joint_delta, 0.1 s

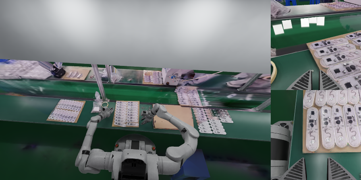R joints -15 -52 -65 -115 13 -52 65, 456 -61 73, -1 40 -91, 100 2 0, 44. L joints 77 33 -8 -103 -21 39 -27, 618 313 37, 78 -31 -54, -36 -93 1, 13. Camera -99 -4 1255, 65 3 -76, 7 -100 2

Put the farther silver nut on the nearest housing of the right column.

R500500500500500500500501 L470490520525511496514502
